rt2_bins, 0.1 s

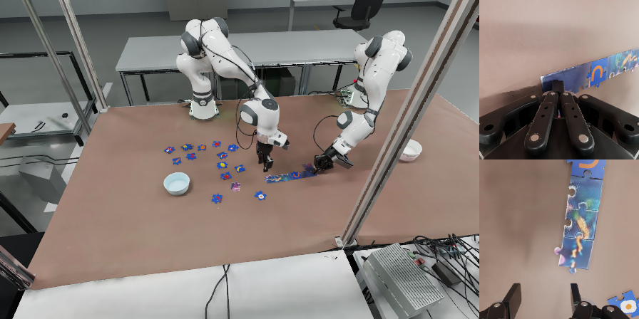R 574 -255 67, 1 -1 -100, 97 23 0, 56. L 588 7 16, 1 -57 -82, 1 -82 57, 0. Camera 1492 -486 987, -73 9 -68, 12 99 0

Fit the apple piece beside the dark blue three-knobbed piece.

0 128 128 129 128 128 129 93 128 128 128 128 128 128 255
